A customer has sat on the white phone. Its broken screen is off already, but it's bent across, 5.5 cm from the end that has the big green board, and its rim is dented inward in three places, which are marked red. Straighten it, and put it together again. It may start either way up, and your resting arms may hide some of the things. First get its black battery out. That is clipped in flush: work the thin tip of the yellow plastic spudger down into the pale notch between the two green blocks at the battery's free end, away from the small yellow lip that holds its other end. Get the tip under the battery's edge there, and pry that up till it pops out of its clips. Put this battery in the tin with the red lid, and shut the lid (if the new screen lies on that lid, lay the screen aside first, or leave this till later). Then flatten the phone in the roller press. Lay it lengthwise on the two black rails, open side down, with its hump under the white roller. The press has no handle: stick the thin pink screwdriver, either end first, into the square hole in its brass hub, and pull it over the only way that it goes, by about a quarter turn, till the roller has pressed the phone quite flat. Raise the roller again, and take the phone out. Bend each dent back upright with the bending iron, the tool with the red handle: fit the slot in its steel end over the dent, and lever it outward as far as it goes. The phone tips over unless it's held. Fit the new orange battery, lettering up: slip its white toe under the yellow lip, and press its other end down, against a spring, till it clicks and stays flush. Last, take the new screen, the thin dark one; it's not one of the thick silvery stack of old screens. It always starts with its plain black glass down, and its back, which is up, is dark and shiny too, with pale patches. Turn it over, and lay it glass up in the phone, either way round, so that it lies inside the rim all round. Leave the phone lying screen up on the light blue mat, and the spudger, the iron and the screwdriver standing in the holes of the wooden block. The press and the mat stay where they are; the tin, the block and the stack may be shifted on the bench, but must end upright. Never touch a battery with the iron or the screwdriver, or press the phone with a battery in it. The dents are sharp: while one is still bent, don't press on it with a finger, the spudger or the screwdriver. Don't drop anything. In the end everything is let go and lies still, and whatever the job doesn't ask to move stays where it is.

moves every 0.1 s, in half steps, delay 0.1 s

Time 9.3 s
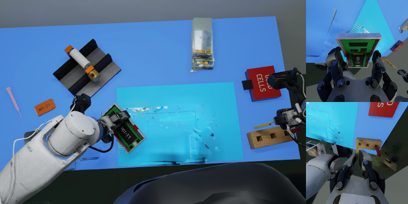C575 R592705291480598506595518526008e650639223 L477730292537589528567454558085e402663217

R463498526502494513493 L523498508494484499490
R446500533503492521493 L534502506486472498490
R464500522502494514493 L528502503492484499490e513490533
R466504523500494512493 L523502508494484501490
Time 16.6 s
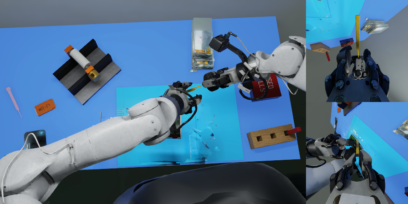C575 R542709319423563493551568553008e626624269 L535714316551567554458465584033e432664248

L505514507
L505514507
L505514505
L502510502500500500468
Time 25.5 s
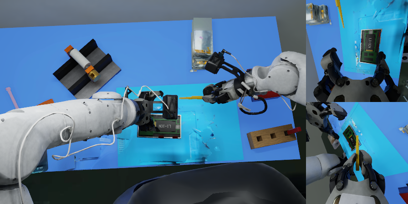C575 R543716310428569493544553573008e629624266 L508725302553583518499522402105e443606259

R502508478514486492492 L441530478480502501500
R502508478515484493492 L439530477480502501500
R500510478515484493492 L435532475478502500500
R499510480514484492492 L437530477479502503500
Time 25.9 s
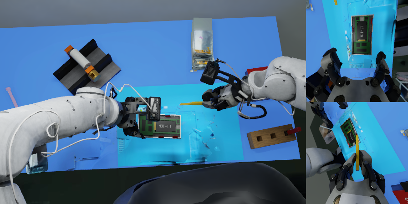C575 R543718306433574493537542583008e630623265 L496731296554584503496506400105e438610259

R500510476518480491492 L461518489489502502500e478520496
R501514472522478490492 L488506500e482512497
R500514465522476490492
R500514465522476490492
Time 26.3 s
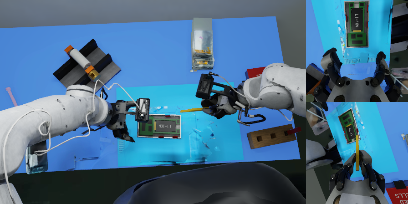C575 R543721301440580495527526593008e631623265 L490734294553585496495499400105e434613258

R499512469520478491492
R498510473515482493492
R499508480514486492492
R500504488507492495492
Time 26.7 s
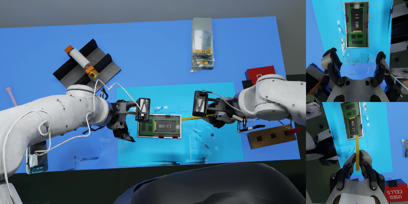C575 R543723296446584498514511598008e631622264 L490734294553585496495499400105e434613258

R500504488505492497492
R502506488509490495492
R501508484511488494492
R501508482509488495492
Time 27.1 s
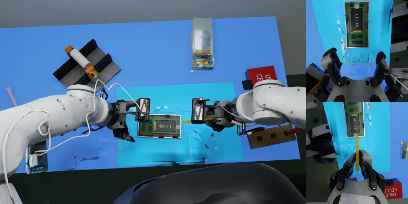C575 R543724294449586500508504600008e631621264 L490734294553585496495499400105e434613258

R500506486507492497492
R499504492
R501502496
hold
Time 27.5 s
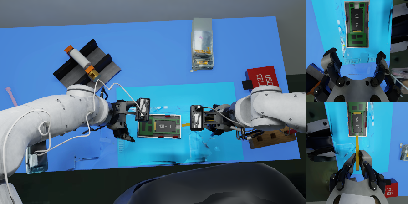C575 R543725292451587502503500600008e631621264 L490734294553585496495499400105e434613258

hold
R498504500 L508516499
R496508501 L518530499
R496506501 L516524499
R496504501 L516520501
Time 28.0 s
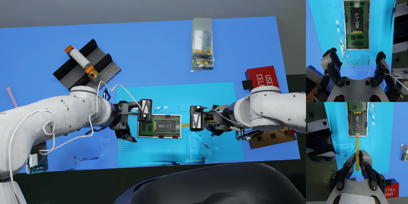C575 R543726292451587501503500600008e631621265 L492737294553585496495499400105e435616259

R496504501 L516522503
R496504501 L516522499
R496502501 L510514500
R496502501 L508510501
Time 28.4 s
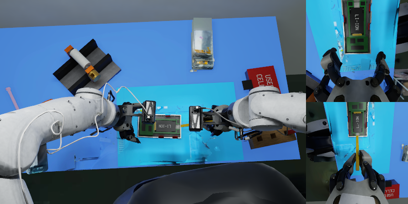C575 R542727292451587501503500600008e630622265 L494741294553585496495499400105e437619261

R496502501500498500492 L510512502
R498504502 L510512500
R498502502 L510512500500498500500
R496502501 L510512502
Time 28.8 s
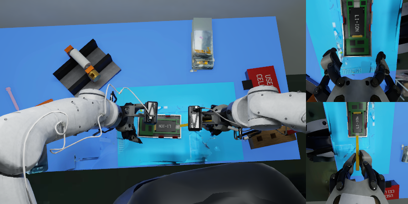C575 R542727292451587501503500600008e629622266 L496743294553585496495499400105e438621261

R496502501 L510512500e496516499
L506506501500500500460e494512499
L504502501500498498460
L500500502500500498460
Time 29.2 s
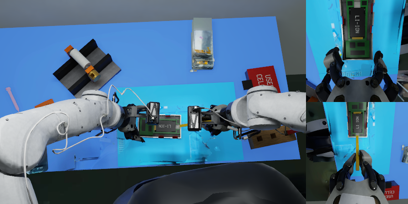C575 R542728292451587501503500600008e629622266 L497745294553585496495499400092e438624261

L500500500500500500460
L500500500500500500460
L500500500500500500460
hold
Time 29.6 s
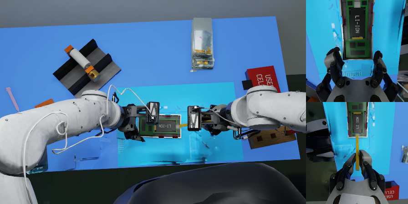C575 R541728292451587501502500600008e628622267 L497745294553585496496499400091e438624261

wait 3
R496508499
R492516501
R492520501502500502492
R494520501
R496520497
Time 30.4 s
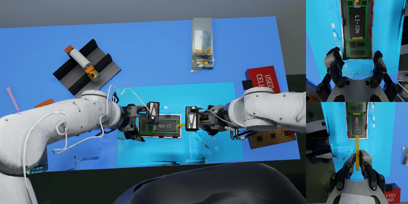C575 R540730293450587502503500600008e627623268 L497745294553585496496499400091e438624261

R496516499500500502492
R500512500499500508492
R502510500500500512492
R506512499500500512492
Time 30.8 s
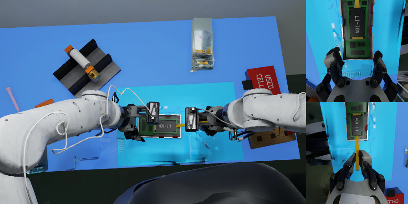C575 R539733293446584502502499600008e627625269 L497745294553585496496499400091e438624261

R505510497500500512492
R505510497500500512492
R505510497500500514492
R505510497500500514492
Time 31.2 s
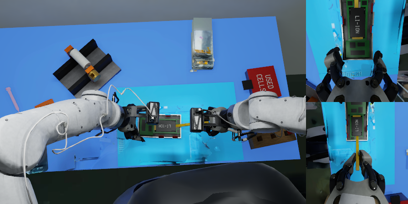C575 R539735293439579502502499600008e629628267 L497745294553585496496499400091e438624261

R504510499498502512492e497500504
R504508499498500514492e495500505
R507508497499500516492
R509508497501500516492
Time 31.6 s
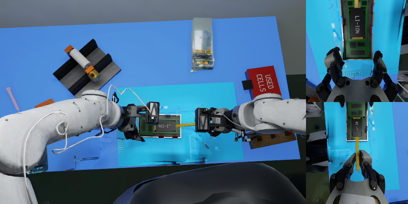C575 R540736293431572502503500600008e629630267 L497745294553585496495499400091e438624261

R509508497499500516492
R509508497499500516492e493504507
R508508499499500516492e488502512
R509504497500500512492
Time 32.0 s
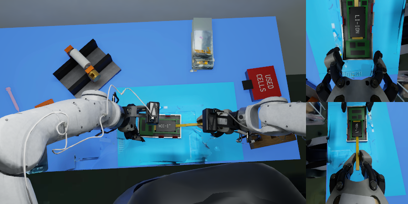C575 R541737293422562502503500600008e630632267 L497745294553585496495499400091e438624261

R511502498500500510492
R509502495
R507504497e495496505
R503502496e493494507
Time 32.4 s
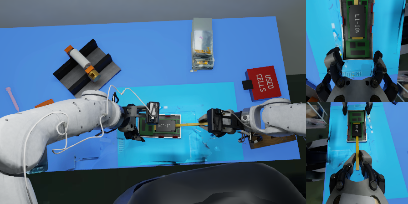C575 R542737293418557503503499600008e629633267 L497745294553585496495499400091e438624261

hold
hold
hold
R521490497 L500500500500500500516
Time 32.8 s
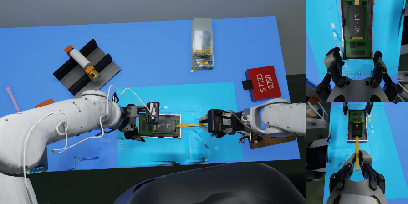C575 R542737292418558502503500600008e629632267 L497745294553585496495499400091e438624261

R541478497498502500492 L500500500500500500516
R549474488492514497492 L500500500500500500513
R544474477489526494492
R541472464485530493492 L486478502
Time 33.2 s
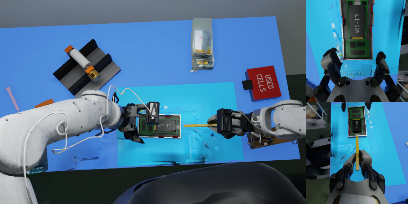C575 R550734291420560505509503600008e636630259 L497745294553585496495499400105e437623261

R539470464483532493492 L471454501
R533470473485530493492e548502397 L471452505498492498460
R514476488492520499492e518486454 L485474504496492497460
R520476489493520495492 L488480500495490495460
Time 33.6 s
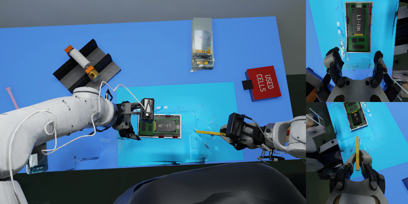C575 R558730284426566514530513595008e646628242 L493738295554584497498498400084e434618259

R535474484486526489492 L489482504489478492462
R546474479482526485492 L493486507486470487474
R546474490483526483492 L495490505484470487488e462516485
R545474496483526483492 L497492504484468487500e462518483
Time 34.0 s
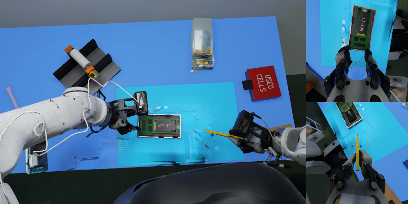C575 R565725281434573520548520585008e642612243 L491735296560580500514489402038e430618257

R546474502483526483492 L501490506484468485500
R546474504481526481492 L501490504484470485500
R546472506481526481492 L499490506484468485500
R544472505483526483492 L499490504484468487500
